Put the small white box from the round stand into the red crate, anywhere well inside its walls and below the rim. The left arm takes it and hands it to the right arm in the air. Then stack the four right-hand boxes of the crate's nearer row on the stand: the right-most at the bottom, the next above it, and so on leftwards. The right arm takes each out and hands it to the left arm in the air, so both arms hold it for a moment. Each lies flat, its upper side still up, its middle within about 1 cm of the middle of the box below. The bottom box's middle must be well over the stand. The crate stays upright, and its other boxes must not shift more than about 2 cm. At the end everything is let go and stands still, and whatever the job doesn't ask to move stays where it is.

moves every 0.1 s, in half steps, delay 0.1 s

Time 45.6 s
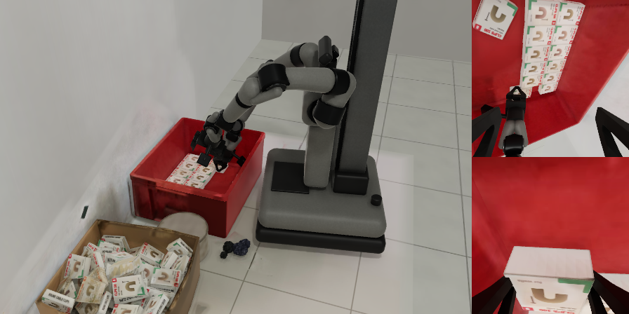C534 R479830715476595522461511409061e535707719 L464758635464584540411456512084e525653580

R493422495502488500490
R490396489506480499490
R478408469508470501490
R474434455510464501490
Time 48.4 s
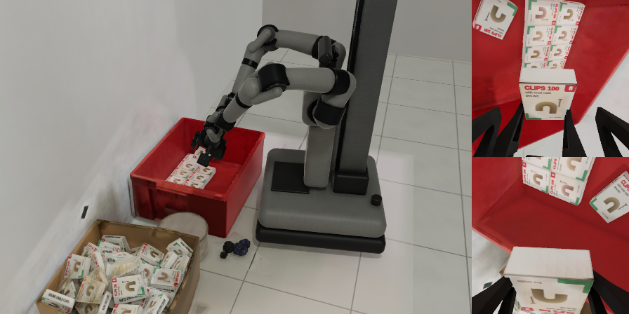C534 R462769650445581480583553483060e529663697 L464758635464584540411456512084e525653580

R499490494500490502490
hold
hold
hold
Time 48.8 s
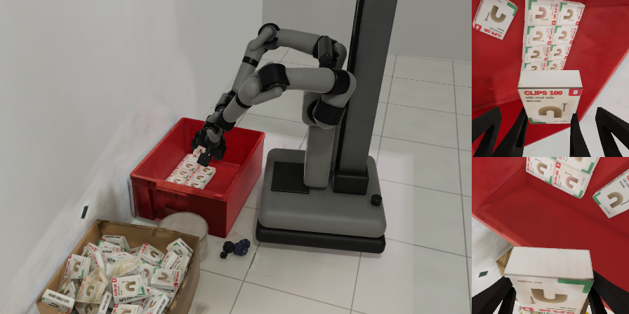C534 R461767648445580477584554488060e530662696 L464758635464584540411456512084e524653581

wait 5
L493510511498498502500
L487520520
L485534522
L479536521
Re500492488 L482530517
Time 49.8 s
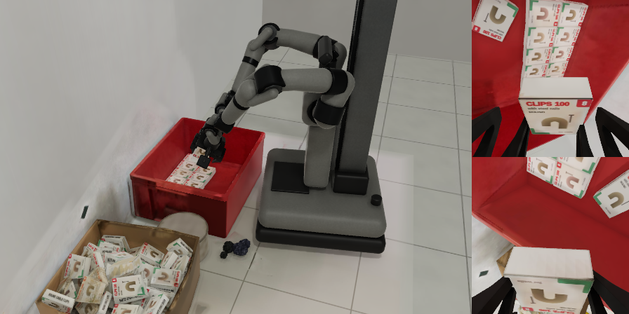C534 R461767648445580476583554488060e530661696 L463763637464585539411456513084e521656583

Re500492486 L486524514
L489514510
R497500494 L491506507
R497500496 L493502505500498502482
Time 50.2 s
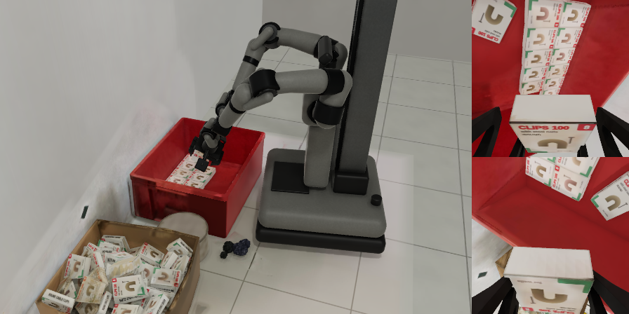C534 R462767650446581477584553489060e530660696 L462768639464585539411457512084e518659584

R497500496 L492500503500498502482
L492498501500498502470
L496498501500498500479
L498498502500498500488
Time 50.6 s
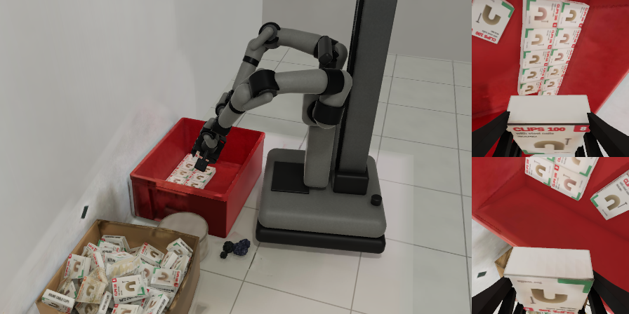C534 R462767649446581477584553489060e530660695 L461768639464584539411456512057e518660585

L498498500500498500488
L498498502500498500488
hold
R498498500500502500514
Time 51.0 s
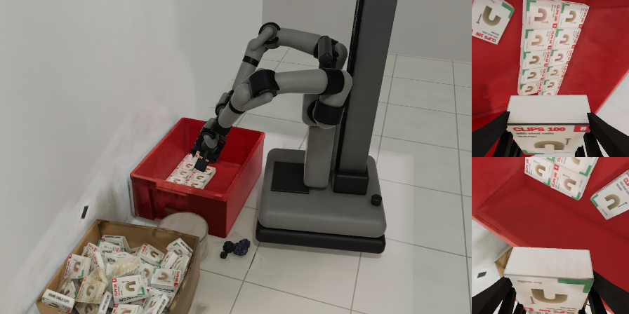C534 R462767649446581477584553489060e530661695 L461768639463585539411456512057e518660585

R498498500500500500507
R500498500500500500522
R502500502500500500516
R505498520500500500510 L496498482
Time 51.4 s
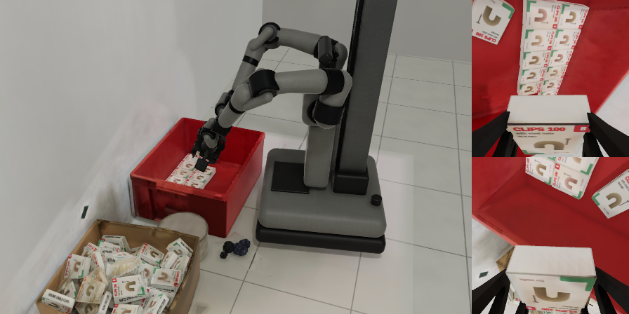C534 R462767649446581477584553488078e530660695 L461768639463585539411456511057e518660584

R505496538 L495500462
R506506558501508496496 L492502439499490496490
R506520574501518494500 L489504421499480492490
R508520557499518494500 L491502433499480492490
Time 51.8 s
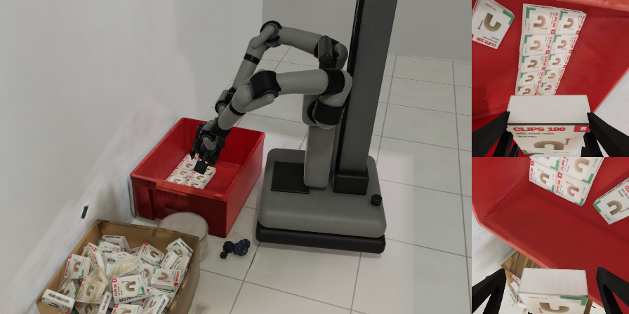C534 R461766655445580478583553485081e532660698 L459767633463585538410457507057e519659582

R507534553499524490493 L489502437499474492490
R501542554498532488493 L491504435498466488490e509510460
R500550559498536488489 L490504429500462486490e510514454
R500548557497536490493 L492506430504462485490
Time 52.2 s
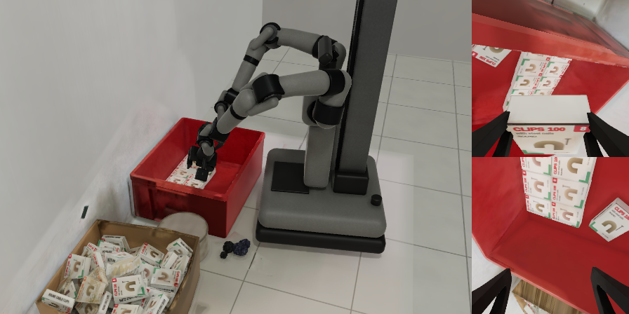C534 R462773666447584488582547468070e532663701 L456767620460587529408462489057e521660576

R500548557497536490490e494544533 L495508432504462485490
R502550558494536489494e495546535 L491504435504462485490
R504552560494536489490 L486500431504462487490e511516460
R507554564494536489493 L488502431507464489490e510520458
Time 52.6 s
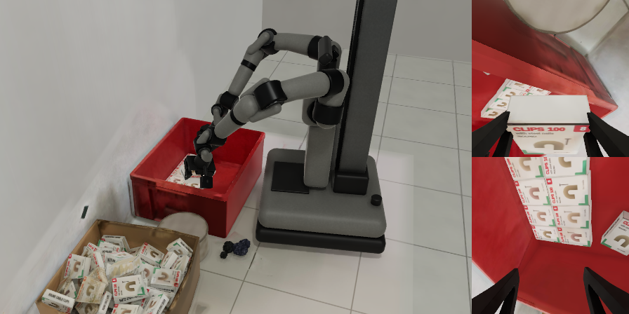C534 R460781676450587497574540446057e530671706 L455769607463590521411472463057e522662570

R504550558492536489490 L494508428506462487490
R501548554493536491494 L498514426506462485490
R505548550493536491492 L495516434509462489490
R508548545493536491495 L490514445511462490490
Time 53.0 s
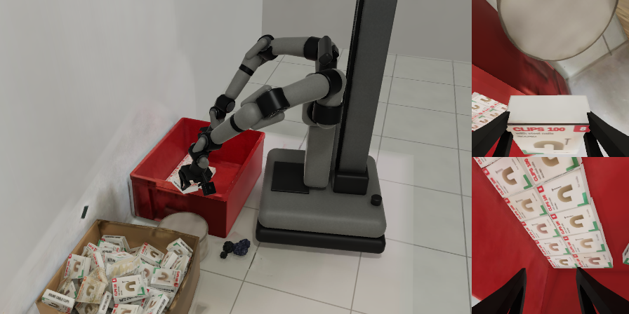C534 R460789686455589504562534429045e529678709 L453770596465592515421480443057e524665564

R507546539493536493494 L493526448509462491490
R507544537491536493500 L495536448509462493490
R508544531491536493500 L497548460507466493490e495540476
R508544531491536493500 L498554468507468495490e491544479
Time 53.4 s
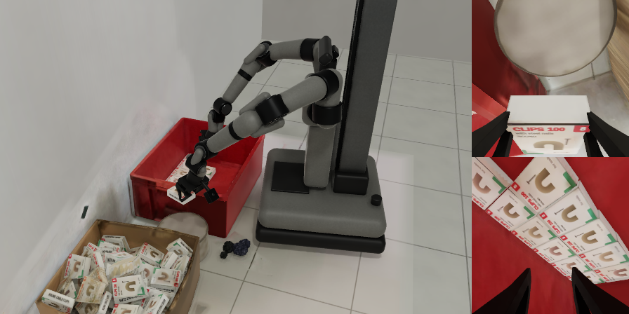C534 R459798694462592509539525412037e528686711 L451775587467593514440491421057e523670561

R509542525489534495500 L501556478505474495490
R511540525491534495500 L504552483504480497490
R511538523492534497495 L501544490504484499490
R506534517492532497495 L496534499506486499490
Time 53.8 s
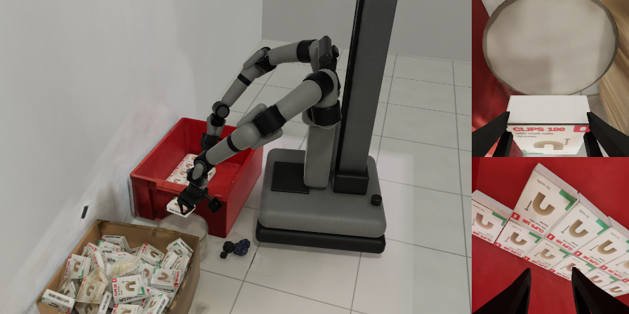C534 R460805698467594511516517403036e528693712 L452786583469594512454496411057e521677559

R508532515492528497500 L494530497504488499490
R508530515494524499500 L494526499502490502490
R508526511494522501500 L496524501502492502490
R506524513494522501500 L496522499502492502490
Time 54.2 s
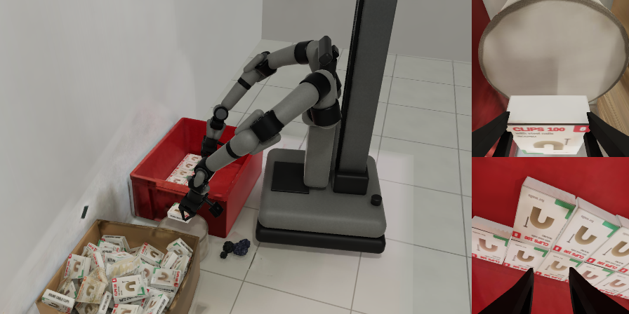C534 R460810700470595512499512401032e528697713 L452791583469594512461499408057e520681559

R506522513494520501500 L495522497502492502490
R506522511494520501500 L495522497502492500490
R508524511496520499500 L494518497500494502490
R508524511496520499500 L494518499500496502490
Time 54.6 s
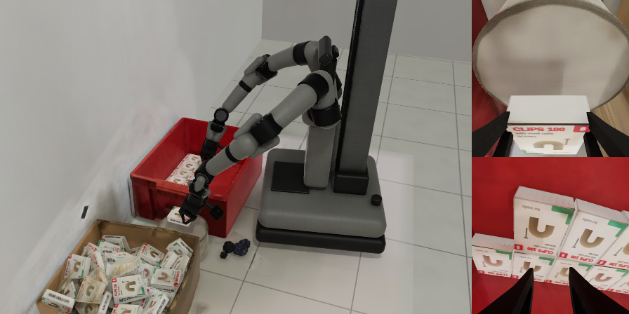C534 R460814702471595512482506402032e529701714 L452795583469594512466501406057e519684559

R507516507498512500500 L496512501
R506514503496510501500 L496510499
R505512505496512501500 L496510499
R507514505498512500500 L494510499
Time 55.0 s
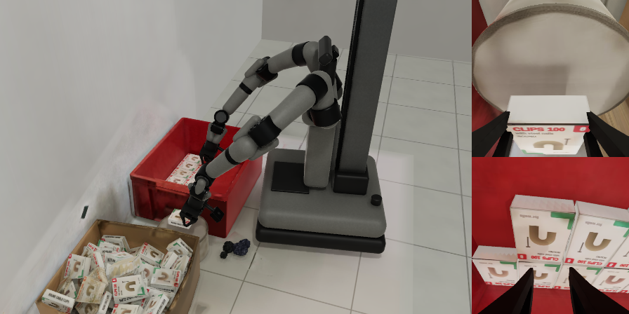C534 R460817702471595512472503404032e529704714 L452798583469594512467501406057e518686559

R507516509498512500500 L494510499
R505514509498512500500 L496512499
R505514509498512500500 L494510497
R505512507498510500500 L494508499
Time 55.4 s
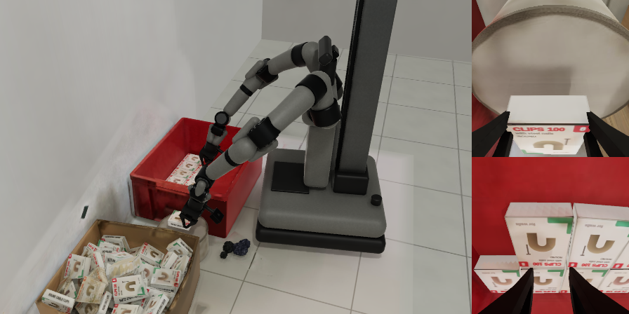C534 R460819703472595512464501407032e529705715 L452800583469594512468502405057e517688560

R507510505 L494502499
R507506507 L494500499
R505502507 L494498497
R505502505 L494498497
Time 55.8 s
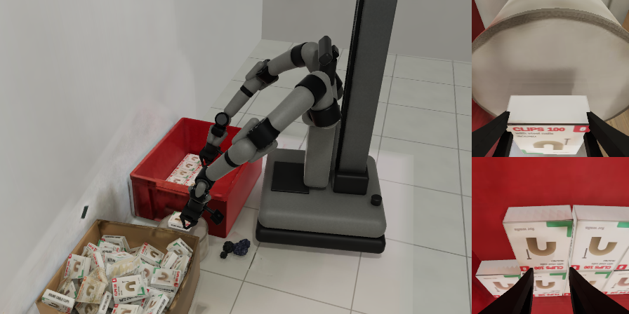C534 R460820703472595512461500408032e530706715 L452801583469594512468502405057e517688560

R505502503 L494498499
R503502504 L494498497
R503502506 L494498497
R505502503 L494498497
R505502503 L494498499
R505502503 L494498499
R503502504 L496498499
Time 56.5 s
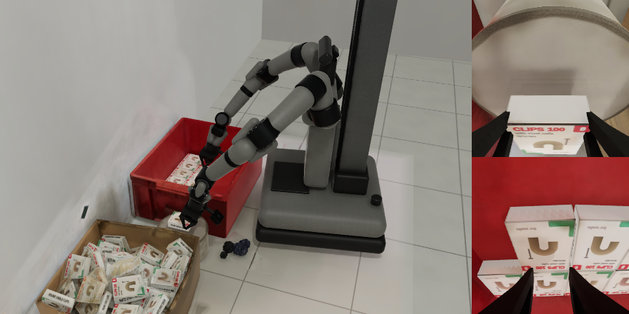C534 R461820703472595512461500408032e530706715 L452801583468594512468501405057e517688560

R503502504 L496498499
R502502502 L496498499
R504502501
R504502501
R503502504
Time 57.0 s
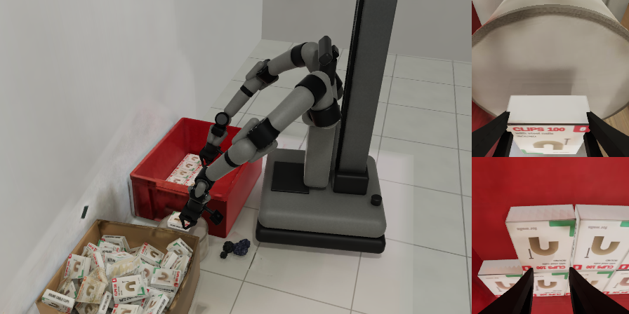C534 R461820704472595512461500408032e530706715 L451801582468594512467501405057e517688560

R503502504
hold
R505516505 L510508499
R508530511 L522514495
R509538509 L521518493
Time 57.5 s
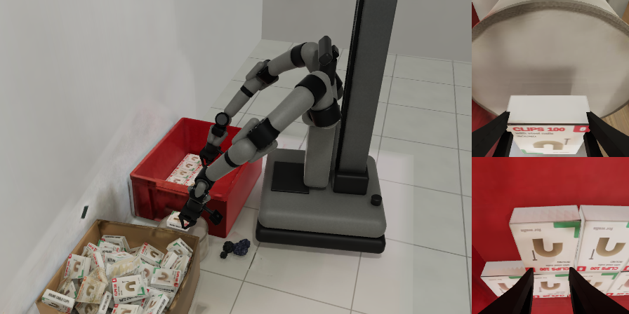C534 R461822706472595513460501408032e530707715 L451801583466593513467501406057e517689560

R504538497 L513520494
R498532484 L509520493
R500528484 L508518497
R511518490 L503514495
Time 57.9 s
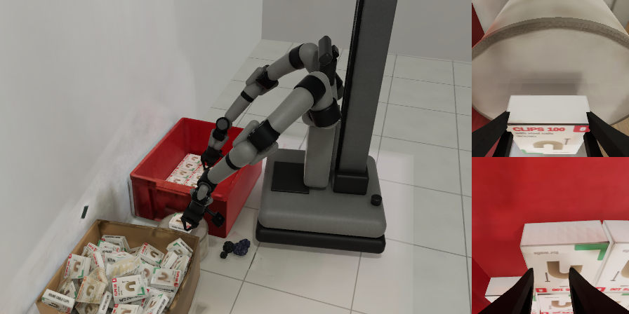C534 R462828708472595514459502409032e529712713 L452804583467593513467502405057e517690559

R521514491 L504512497
R536512495 L504508497
R546512494 L504506499
R550514493 L504504499500500498514
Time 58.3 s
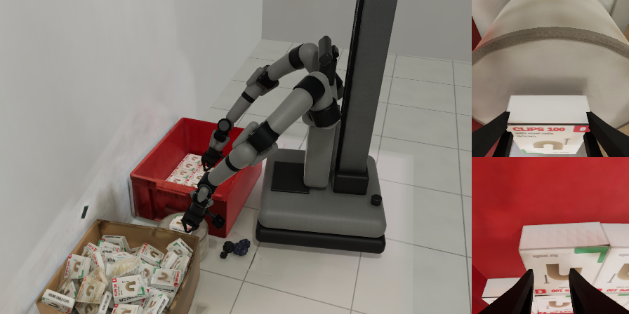C534 R462828707470594514460500409032e530712713 L453806582467594513467501405057e517691560

R552514499 L504502497500500498506
R555514503 L506504497500500498519
R557514504 L508504497498500498514
R553514505 L508502497498500498517
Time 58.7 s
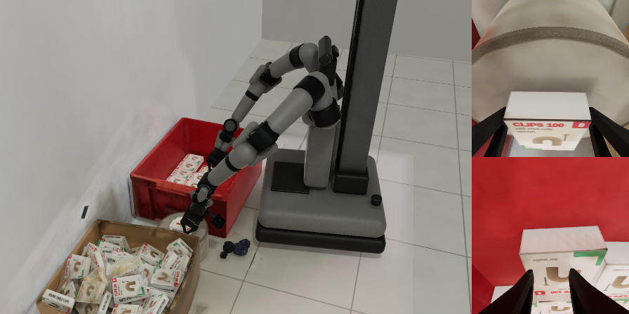C534 R469828706469594512460499408032e533710718 L453806582467594513467501405073e517691560

R549516505 L506500499500500498510
R537510505 L506490497500500498505
R531504504 L508482497
R525492503501498496509 L506468499
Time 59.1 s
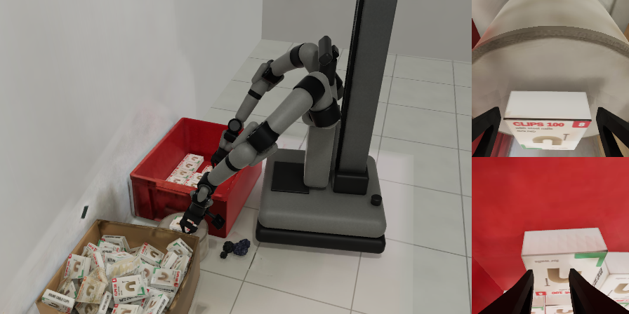C534 R473828706469594512460499408032e535709720 L452805583467593513467501406085e517691560

R516480502502498498509 L508460497
R504478501500498498527 L509460495
R496482501500500500523 L511466492
R494484501500500500513 L511474492
